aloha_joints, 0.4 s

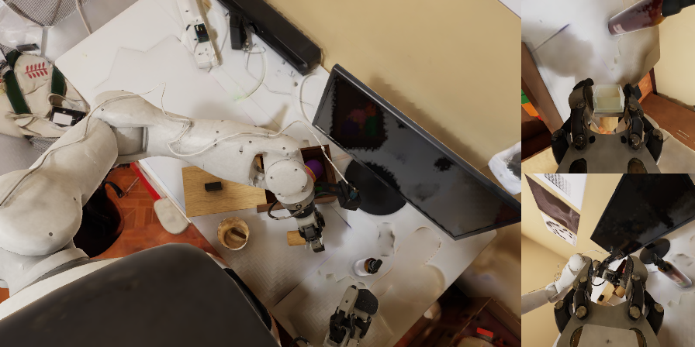R joints -82 -23 31 -127 -5 -7 -44, 342 -119 258, 85 51 14, 40 -44 -80, 57. L joints 41 -58 -26 -92 5 14 -59, 370 9 97, -1 -59 -81, -42 -73 53, 48. Camera 200 -2 1041, 17 22 -96, 79 -61 0
[0.708, -1.019, -0.458, -1.609, 0.081, 0.251, -1.021, 0.40, -1.436, -0.400, 0.533, -2.211, -0.079, -0.119, -0.766, 0.47]

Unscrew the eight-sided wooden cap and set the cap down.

[0.747, -1.004, -0.532, -1.565, -0.047, 0.207, -1.027, 0.04, -1.412, -0.312, 0.587, -2.301, 0.157, -0.090, -0.695, 0.47]
